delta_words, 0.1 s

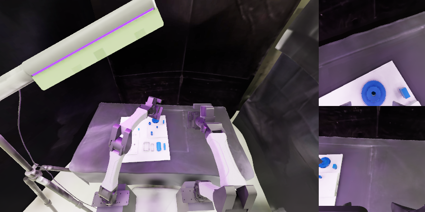R 231 657 445, -2 66 75, 100 1 2, 74. L -34 803 618, 25 77 59, 92 0 -39, 73. Camera 882, 1 74 68, 100 -1 0

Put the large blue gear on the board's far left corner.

R right 0 L down 10 near 3 tipnear 1
